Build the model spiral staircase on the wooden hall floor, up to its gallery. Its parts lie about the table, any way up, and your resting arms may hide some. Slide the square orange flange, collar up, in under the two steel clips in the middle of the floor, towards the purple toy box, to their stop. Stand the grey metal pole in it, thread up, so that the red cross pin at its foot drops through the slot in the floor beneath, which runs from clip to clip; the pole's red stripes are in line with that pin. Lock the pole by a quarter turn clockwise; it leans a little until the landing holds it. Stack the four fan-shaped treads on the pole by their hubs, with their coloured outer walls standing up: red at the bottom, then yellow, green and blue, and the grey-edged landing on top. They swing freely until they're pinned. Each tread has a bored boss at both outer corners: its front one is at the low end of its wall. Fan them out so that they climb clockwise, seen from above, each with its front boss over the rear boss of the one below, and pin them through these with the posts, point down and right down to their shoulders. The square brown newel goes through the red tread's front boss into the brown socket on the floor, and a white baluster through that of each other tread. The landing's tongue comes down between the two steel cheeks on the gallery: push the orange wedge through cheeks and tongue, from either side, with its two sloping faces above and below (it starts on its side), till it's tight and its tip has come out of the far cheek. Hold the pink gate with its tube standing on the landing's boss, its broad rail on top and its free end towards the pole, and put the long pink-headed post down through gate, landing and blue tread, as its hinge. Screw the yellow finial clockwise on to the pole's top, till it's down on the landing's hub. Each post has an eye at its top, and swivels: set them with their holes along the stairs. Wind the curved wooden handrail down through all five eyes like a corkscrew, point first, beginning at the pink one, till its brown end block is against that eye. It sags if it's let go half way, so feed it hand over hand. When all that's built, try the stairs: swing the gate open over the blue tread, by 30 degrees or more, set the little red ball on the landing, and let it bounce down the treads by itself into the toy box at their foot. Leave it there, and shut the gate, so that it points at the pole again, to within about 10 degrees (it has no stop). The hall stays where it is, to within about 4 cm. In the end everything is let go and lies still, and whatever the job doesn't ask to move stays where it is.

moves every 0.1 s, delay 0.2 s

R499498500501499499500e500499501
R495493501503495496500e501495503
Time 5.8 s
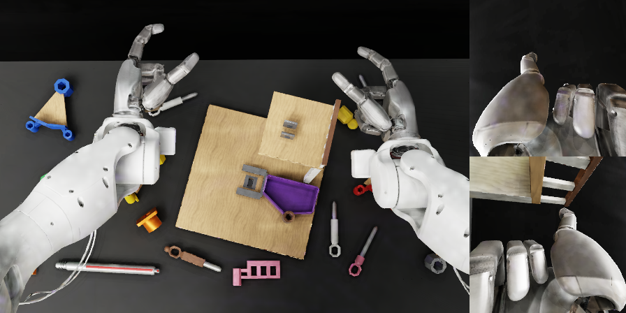C578 R543710332419503559453437438096e601662228 L470715342578507563442549565097e411664240

R491486502506490492500e502489506
R489481503508486488500e503484509
R488478502509483485500e503480510
R489479500509481481500e504476511
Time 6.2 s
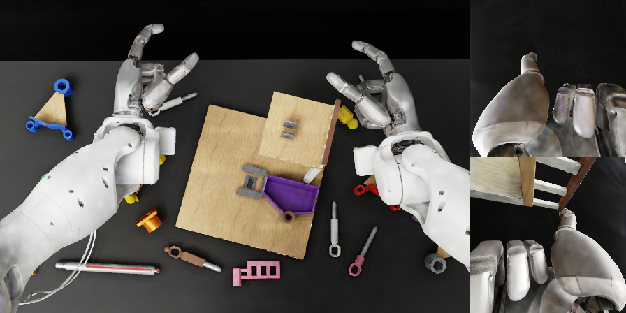C578 R538704332411511544457451424096e602656231 L470715342578507563442549565097e411664240

R493483498509479477500e504472511
R501486497509479474500e504470510
R510491497508480472500e505468507
R520495497507482470500e505468505
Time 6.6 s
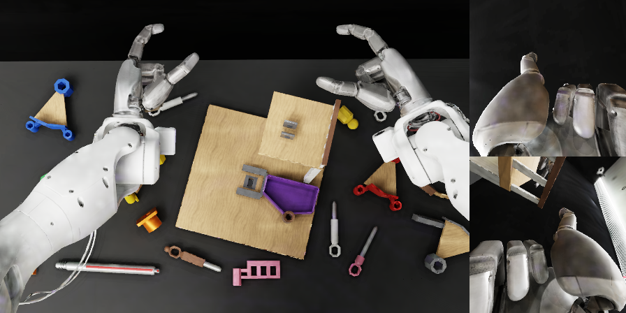C578 R535698331409536520469473409096e604647234 L470715342578507563442549565097e411664240

R530497499505485468500e505468503
R539497501504488468500e505469501
R545496503504490469500e504471499
R549494504503493471500e504474498
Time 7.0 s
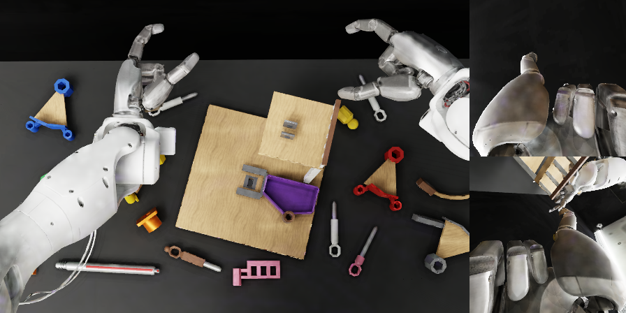C578 R546697329433574504485491402096e606633236 L470715342578507563442549565097e411664240

R548492504502496475500e503478497
R542492504501498479500e503482497
R532493503501499484500e502487497
R519495502501500491500e501493498
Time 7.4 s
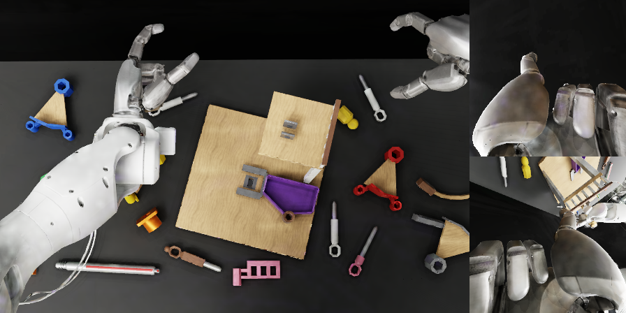C578 R567695330469595502491499400096e607624235 L470715342578507563442549565097e411664240

R507498501e500498499
hold
hold
hold
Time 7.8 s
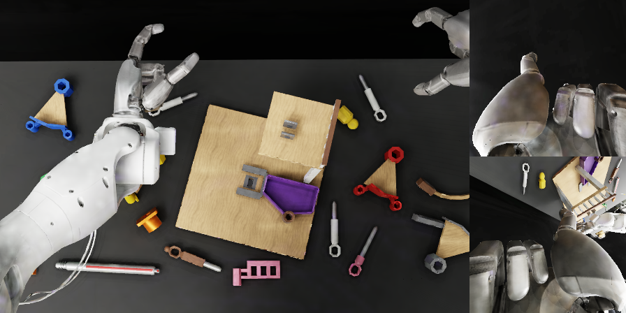C578 R570694331474597503491500400096e607621235 L470715342578507563442549565097e410664240

hold
L500498500501501501500e499498501
L502491501503505503500e497494502
L504482503505509506500e495488503
L503476503507512510500e492483504
L502473501509516514500e490478504
L499473499509518517500e488473504
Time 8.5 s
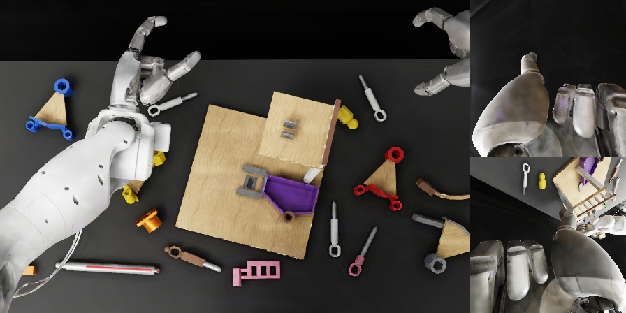C578 R570694331474597503491500400096e607621234 L471708343584511553447538576097e408659241

L494476496508519520500e487470502
L488480493506519523500e485468500
L479485492505517526500e485467497
L470490491504516528500e485468494
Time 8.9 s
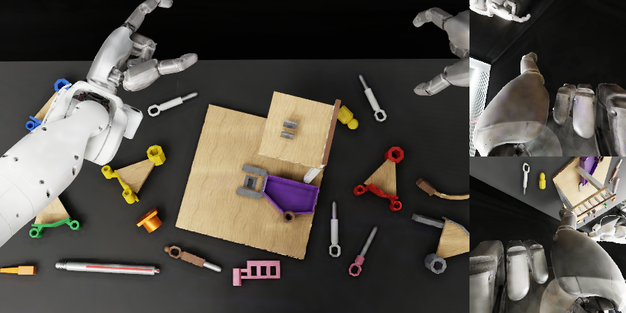C578 R570694331475597503491500400096e607621234 L469698341590534529465514593097e403647242

L461494490502514529500e485469492
L453497490500511529500e486470490
L448498490499508529500e487473488
L445498490499505527500e488476487
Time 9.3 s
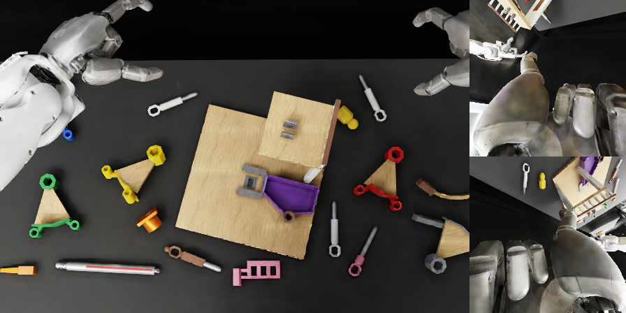C578 R570694331475597503491500400096e607621234 L450696336567574510485499599097e396633238

L445498491498503524500e489480487
L450497491498501522500e491484488
L457497492498500518500e493487489
L468497495498500512500e495492492
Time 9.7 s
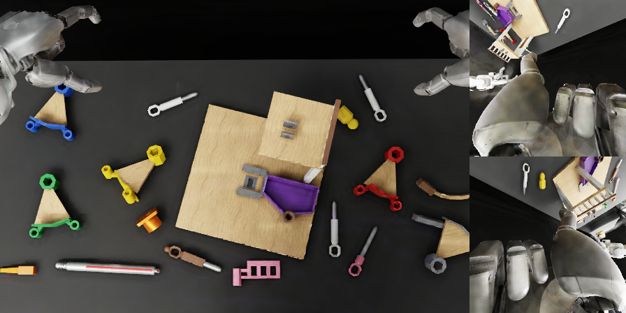C578 R570694331475597503491500400096e607621234 L429696332539592506490498599097e392625234

L482498497499500507500e497496496
L493499499e499498498
hold
hold
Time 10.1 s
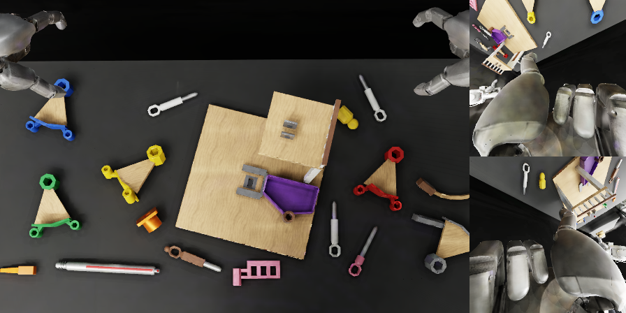C578 R570694331475597503491500400096e607621234 L421695330528596504490498600097e391623231

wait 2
R498496499500500500492
R496492497500500500492
R493488497500500500483
R491485496500500500486
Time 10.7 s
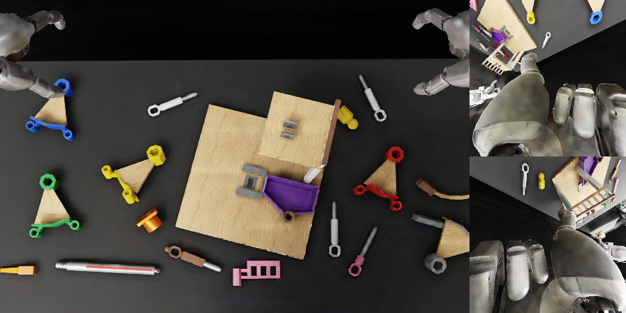C578 R569693330475597502491500400089e608620234 L421695330528596504490498600097e391622231

R490483495500500501479
R490482495500500501484
R490482495500500500481
R490483496500500500487
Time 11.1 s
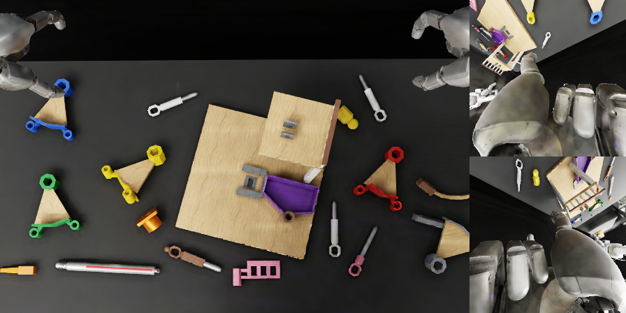C578 R565685328475597502491500400051e609617232 L421695330528596504490498600097e391622231

R493487497500500500488
R495490497500500500492
R497494498
R499498500
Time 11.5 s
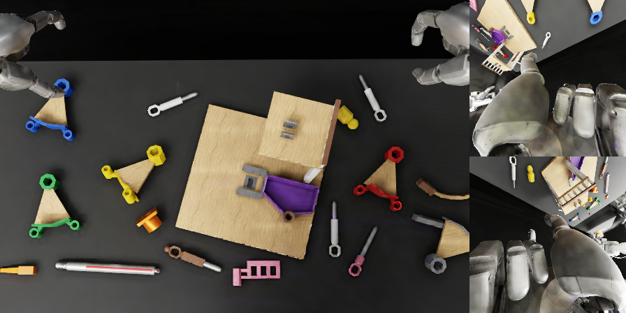C578 R562680326475597502491499400033e610615230 L421695330528596504490498600097e391622231

hold
hold
R485507496500497498500e498503504
R450522483501487493500e491510513
R412536466503477489500e482520523
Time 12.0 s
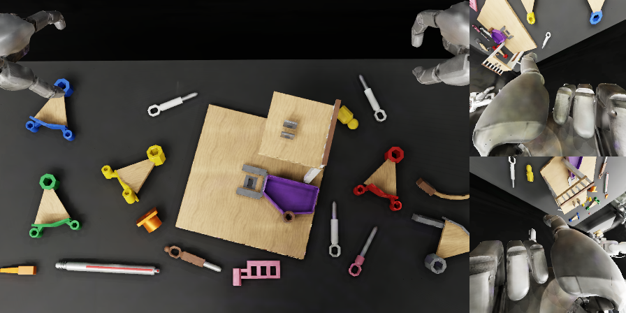C578 R559681326476597502493500400033e608617232 L421695330528596504490498600097e391622231

R390536452507472489500e476528527
R388525444510472494500e474532525
R405510446511477499500e477530519
R441501463508486501500e485521511
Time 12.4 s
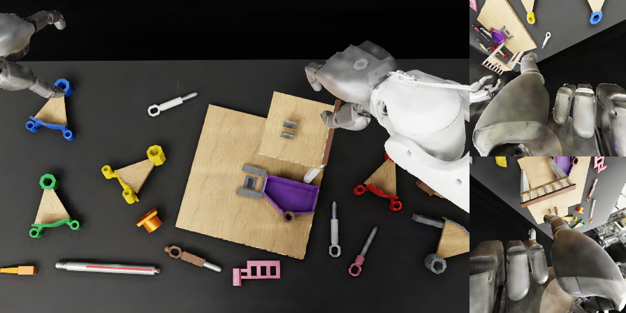C578 R516694307489599506532509406033e602625240 L421695330528596504490498600097e391622231

R478500486502495501500e494509504
R497500498
hold
hold
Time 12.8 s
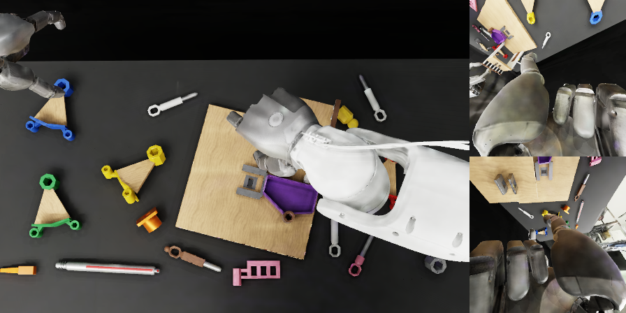C578 R501694297488599511543516411033e596632244 L421695330528596504490498600097e391622231

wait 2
R495506500501500501500e497505502
R483523500502498502500e488519506
R466544497503495504500e476536509
R451560487503493507500e466550508
R440568473503491509500e460560501
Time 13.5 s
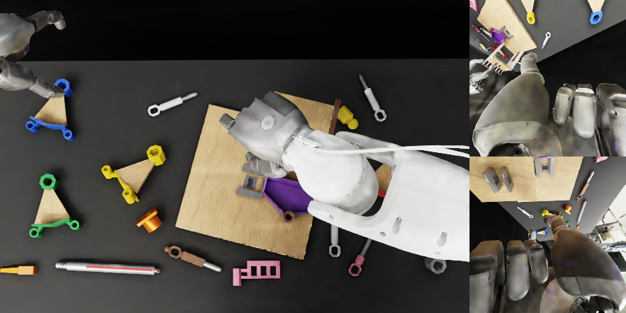C578 R494704298484598514545520413033e591641245 L421695330528596504490498600097e391622231

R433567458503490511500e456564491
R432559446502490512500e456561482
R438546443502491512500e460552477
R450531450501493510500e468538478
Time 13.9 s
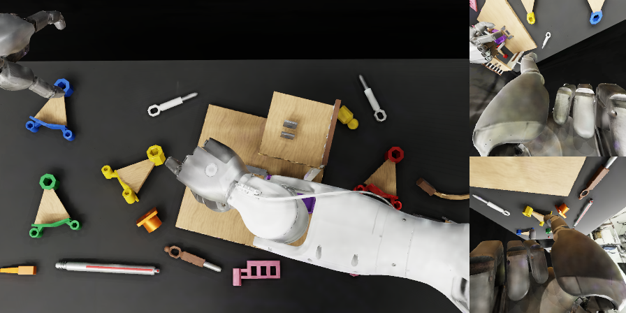C578 R464734279464592516553534422033e573666242 L421695330528596504490498600097e391622231

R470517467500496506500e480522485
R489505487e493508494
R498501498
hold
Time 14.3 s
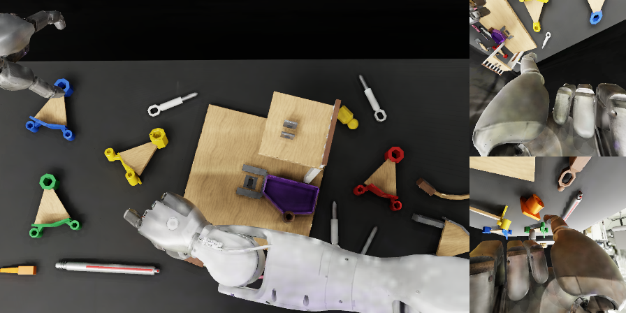C578 R453741268457589515554539425033e564677237 L421695330528596504490498600097e391622231

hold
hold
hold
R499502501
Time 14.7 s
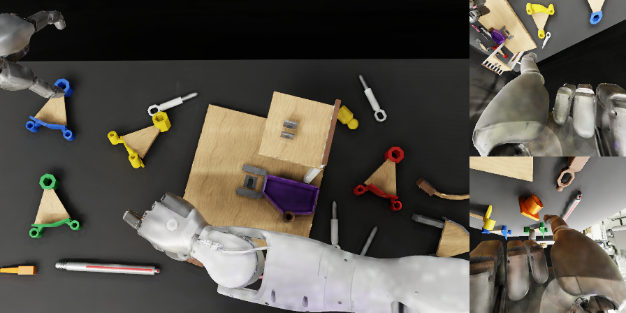C578 R453741268457589515554539425033e564677237 L421695330528596504490498600097e391622231

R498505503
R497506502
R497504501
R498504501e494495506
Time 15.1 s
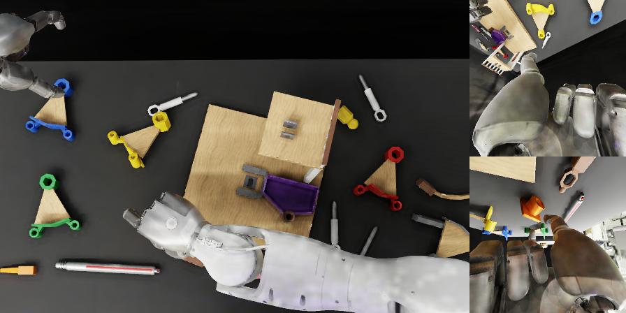C578 R452742269457589515554539425033e563677237 L421695330528596504490498600097e391622231

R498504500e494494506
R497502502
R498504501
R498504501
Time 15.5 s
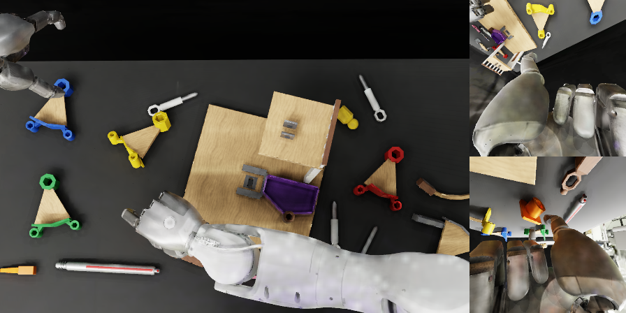C578 R451744270457589515554539425033e560676238 L421695330528596504490498600097e391622231

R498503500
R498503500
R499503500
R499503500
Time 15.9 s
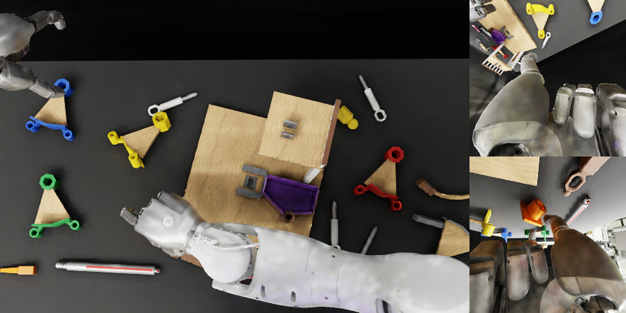C578 R451746270457589515554539425033e559677238 L421695330528596504490498600097e391622231

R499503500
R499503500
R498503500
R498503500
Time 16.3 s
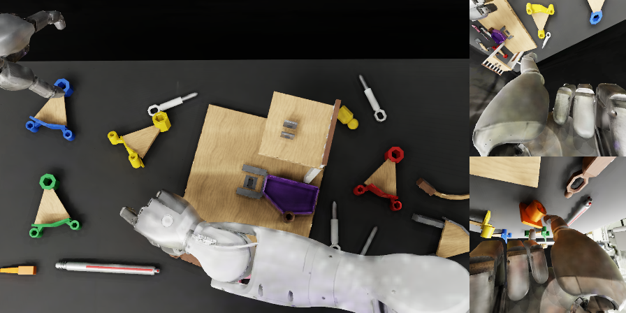C578 R450747271457589515554539425033e558677237 L421695330528596504490498600097e391622231

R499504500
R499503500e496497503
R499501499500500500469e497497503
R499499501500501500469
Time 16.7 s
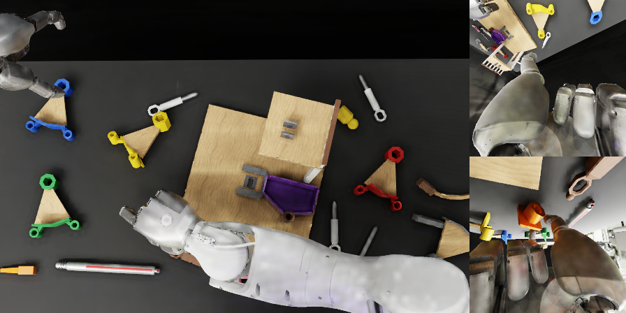C578 R450748270457589515554539425033e557677237 L421695330528596504490498600097e391622231

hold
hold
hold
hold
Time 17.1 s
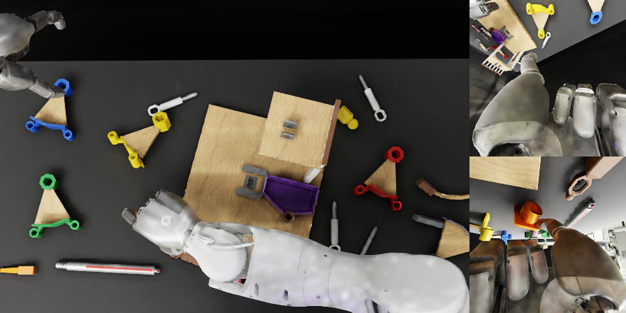C578 R449748270457589515554539425004e557676238 L421695330528596504490498600097e391622231

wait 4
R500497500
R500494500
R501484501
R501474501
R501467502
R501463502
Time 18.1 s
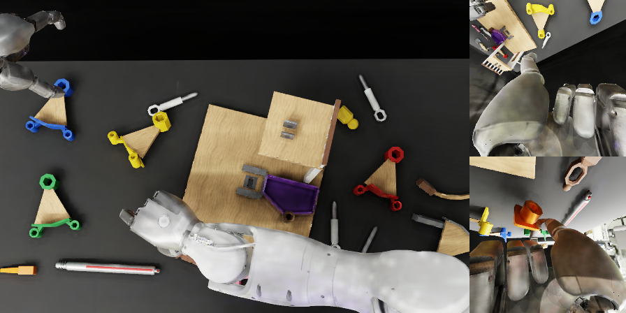C578 R449741270457589515554538425004e559674240 L421695330528596504490498600097e391622231

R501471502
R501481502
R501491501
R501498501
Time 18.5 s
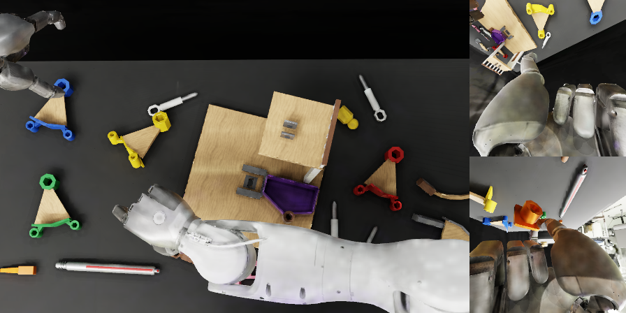C578 R449728270457589515554539425004e563670243 L421695330528596504490498600097e391622231

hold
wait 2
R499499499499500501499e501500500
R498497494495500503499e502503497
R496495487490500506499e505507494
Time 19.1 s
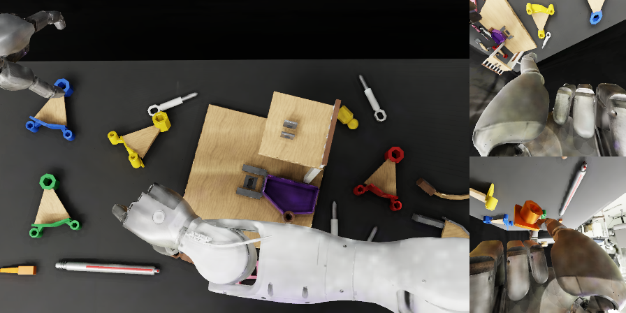C578 R449728270457589515553538424004e564670243 L421695330528596504490498600097e391622231

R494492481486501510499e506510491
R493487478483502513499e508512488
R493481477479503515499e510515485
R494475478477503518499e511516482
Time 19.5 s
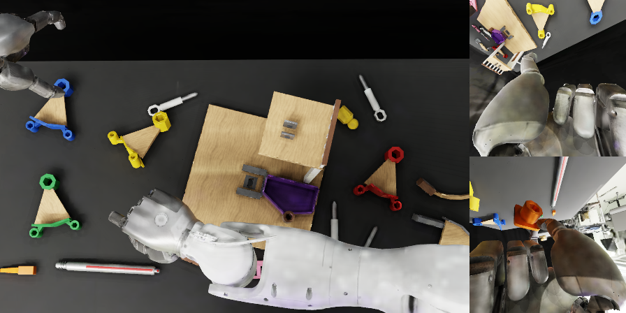C578 R447724263444583498547529417004e567674239 L421695330528596504490498600097e391622231

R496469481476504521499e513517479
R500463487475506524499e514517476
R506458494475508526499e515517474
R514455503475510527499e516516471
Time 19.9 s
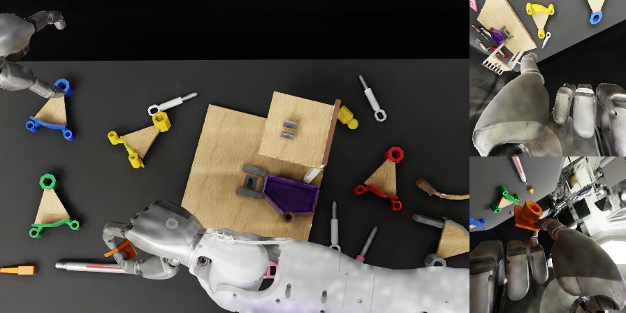C578 R446707256417549475532507406004e573681228 L421695330528596504490498600097e391622231

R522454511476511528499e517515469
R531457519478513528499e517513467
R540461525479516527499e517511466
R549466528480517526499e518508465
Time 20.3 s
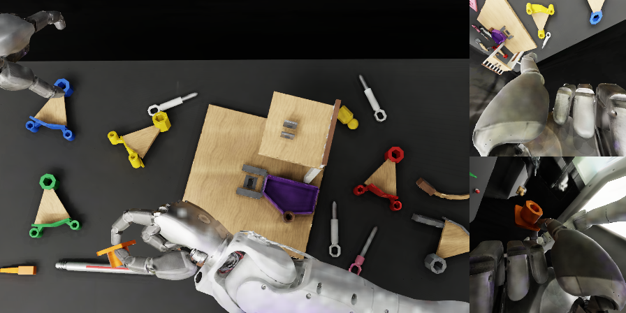C578 R455689261402506480519485403004e579687217 L421695330528596504490498600097e391622231

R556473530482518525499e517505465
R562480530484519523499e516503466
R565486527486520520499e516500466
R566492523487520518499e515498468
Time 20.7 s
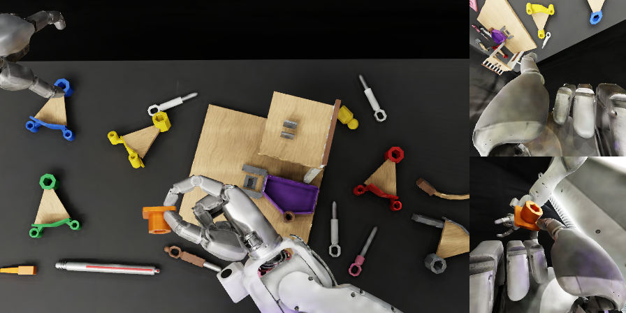C578 R480676274407466512502462407004e586689202 L421695330528596504490498600097e391622231

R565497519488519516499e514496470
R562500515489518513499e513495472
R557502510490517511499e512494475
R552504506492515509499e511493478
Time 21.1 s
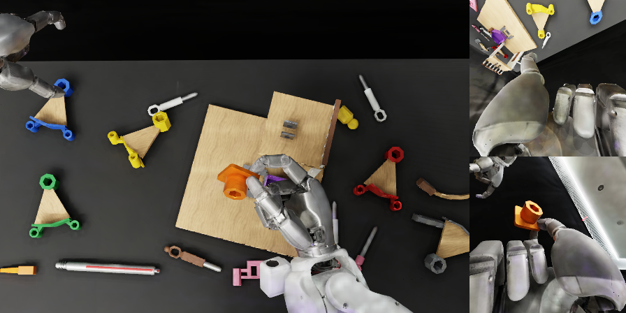C578 R512673283429449548486443419004e593688188 L421695330528596504490498600097e391622231

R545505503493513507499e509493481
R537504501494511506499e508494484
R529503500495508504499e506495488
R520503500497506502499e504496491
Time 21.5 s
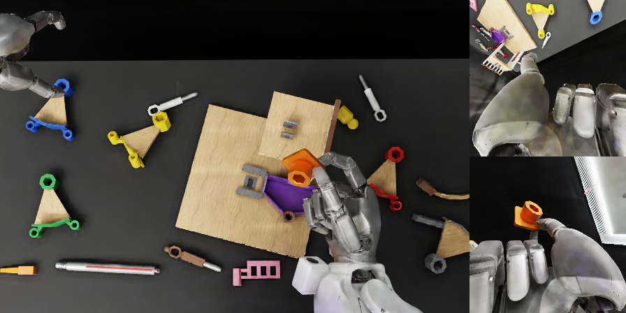C578 R529675284444448564479434428004e596686181 L421695330528596504490498600097e391622231

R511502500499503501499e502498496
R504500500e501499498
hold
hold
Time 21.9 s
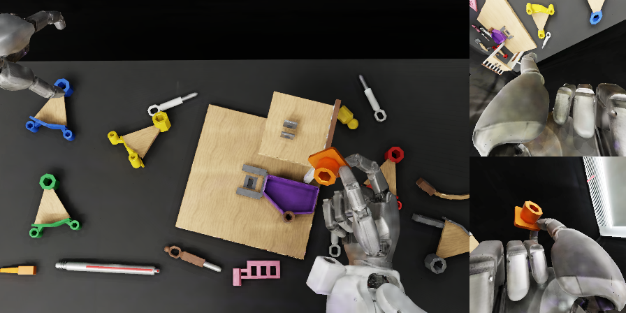C578 R534676284448449569477431431004e598684178 L421695330528596504490498600097e391622231

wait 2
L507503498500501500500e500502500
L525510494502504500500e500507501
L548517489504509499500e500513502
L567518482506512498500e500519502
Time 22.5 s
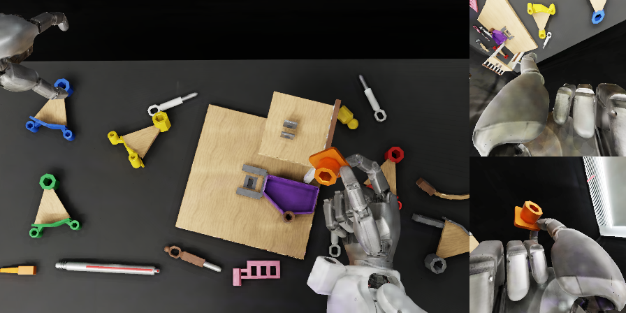C578 R534676284448449569477431431004e598684178 L426696329528596505493497600097e391625232

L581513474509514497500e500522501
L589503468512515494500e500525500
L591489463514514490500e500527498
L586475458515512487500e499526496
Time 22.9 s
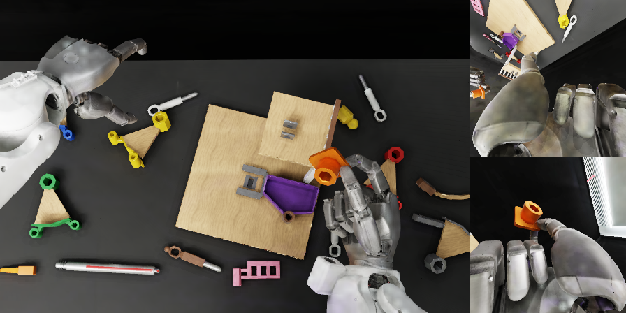C578 R534676284448449569477431431004e598684178 L466699317537592514516479596097e390634232

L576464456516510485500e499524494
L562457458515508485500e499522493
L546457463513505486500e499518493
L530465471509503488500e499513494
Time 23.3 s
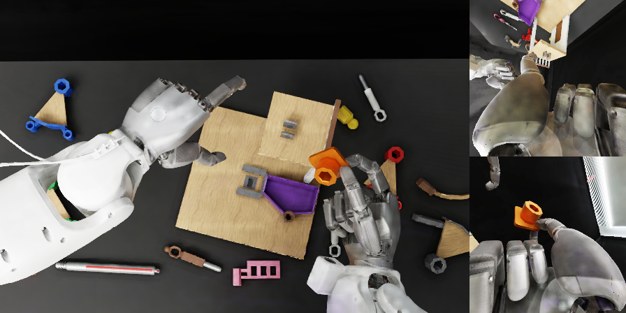C578 R534676284448449569477431431004e598684178 L496682298559576528522452585097e390643230

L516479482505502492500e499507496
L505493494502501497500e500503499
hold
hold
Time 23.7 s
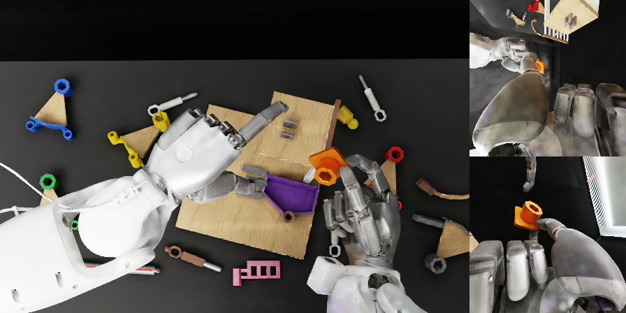C578 R534676284448449569477431431004e598684178 L503675292567568531519444581097e390647228

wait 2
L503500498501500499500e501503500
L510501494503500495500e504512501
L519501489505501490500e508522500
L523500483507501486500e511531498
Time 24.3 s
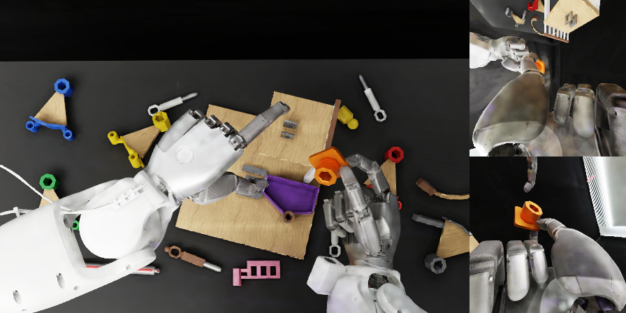C578 R534676284448449569477431431004e598684178 L504675291569565533517442579097e391651228

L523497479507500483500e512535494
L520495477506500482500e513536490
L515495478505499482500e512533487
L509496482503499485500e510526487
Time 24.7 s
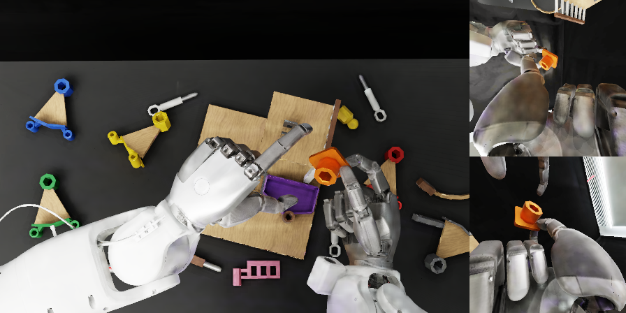C578 R534676284448449569477431431004e598684178 L514673283582542538502430572097e395663226

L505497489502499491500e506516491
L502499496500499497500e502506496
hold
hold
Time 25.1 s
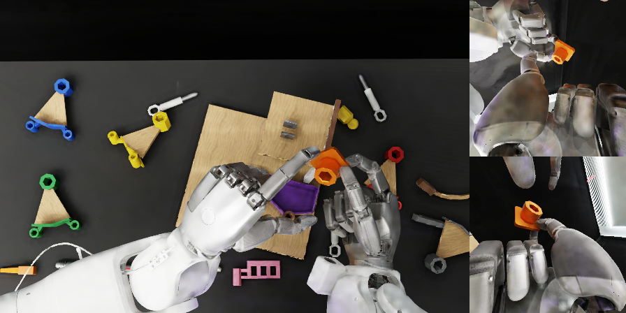C578 R534676284448449569477431431004e598684178 L516672278587529541491429570097e399671222

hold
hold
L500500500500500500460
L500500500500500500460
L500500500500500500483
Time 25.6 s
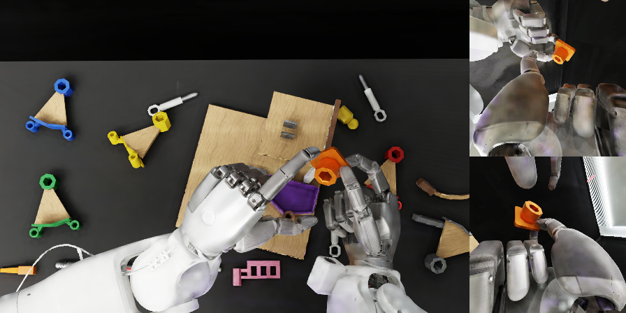C578 R534676284448449569477431431004e598684178 L516672278587529541491429570071e399671222

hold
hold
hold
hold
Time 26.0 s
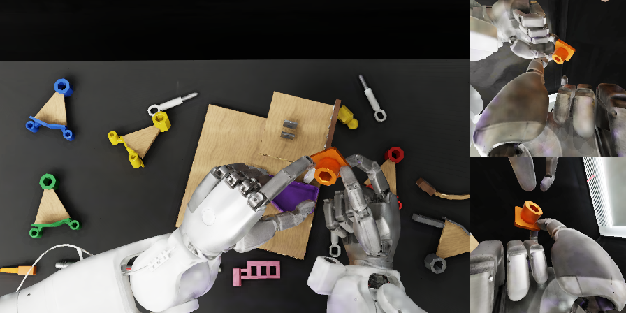C578 R534676284448449569477431431004e598684178 L516672278587529541491429570053e399671222

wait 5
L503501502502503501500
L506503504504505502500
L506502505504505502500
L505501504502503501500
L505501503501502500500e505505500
